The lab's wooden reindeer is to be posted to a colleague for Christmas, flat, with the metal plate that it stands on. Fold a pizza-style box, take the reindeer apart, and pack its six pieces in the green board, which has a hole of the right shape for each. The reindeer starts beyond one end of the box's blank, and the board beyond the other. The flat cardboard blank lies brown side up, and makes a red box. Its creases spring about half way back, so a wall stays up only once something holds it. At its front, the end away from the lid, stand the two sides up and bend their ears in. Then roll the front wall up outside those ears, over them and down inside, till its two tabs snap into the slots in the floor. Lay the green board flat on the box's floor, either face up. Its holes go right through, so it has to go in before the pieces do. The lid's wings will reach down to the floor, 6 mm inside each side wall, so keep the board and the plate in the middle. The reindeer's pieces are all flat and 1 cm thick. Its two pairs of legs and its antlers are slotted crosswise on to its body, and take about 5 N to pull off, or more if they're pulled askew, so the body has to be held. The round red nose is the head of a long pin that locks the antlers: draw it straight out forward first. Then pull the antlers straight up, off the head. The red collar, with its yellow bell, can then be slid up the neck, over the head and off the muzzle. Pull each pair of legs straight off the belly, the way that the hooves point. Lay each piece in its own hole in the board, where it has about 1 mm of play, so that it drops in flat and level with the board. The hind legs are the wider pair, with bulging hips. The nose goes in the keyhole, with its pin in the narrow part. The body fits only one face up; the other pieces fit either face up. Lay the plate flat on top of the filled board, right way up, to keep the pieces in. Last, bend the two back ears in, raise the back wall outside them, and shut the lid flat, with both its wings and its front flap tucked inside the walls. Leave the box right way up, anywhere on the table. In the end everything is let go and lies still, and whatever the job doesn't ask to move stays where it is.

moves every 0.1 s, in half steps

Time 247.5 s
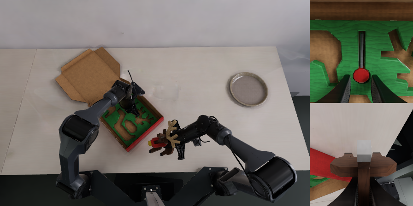C568 R517715289441578481511484402010 L472736338499600499567500426025

L500478500
L500478502
L500478502
L500478500
L500478500
L500478500
L500478500
L500480500
L500484502
L500490502
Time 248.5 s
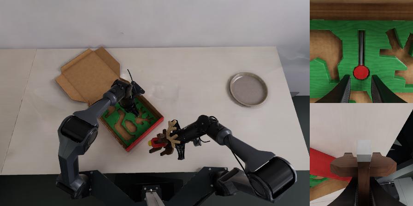C568 R517715289441578481511484402010 L473734338499600499567500426025

L500492502
L500494502
L500494502
L498494500
L498494500
L498494500
L498496500
L498496500
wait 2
L500478500
L500460500
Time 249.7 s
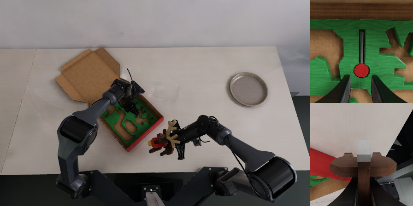C568 R517715289441578481511484402010 L472732338499600499567500426025

L500432500504500499500
L500414502509500496500
L508402489512504490500
L516400478513508484500
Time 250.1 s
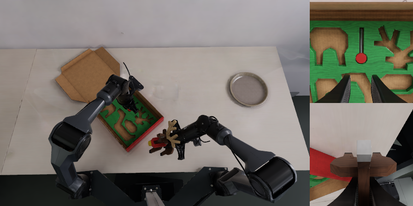C568 R517715289441578481511484402010 L473718338503600505567502425025

L533410453510516475509
L547424431506522468509
L556434416504528464514
L560436413505530462510
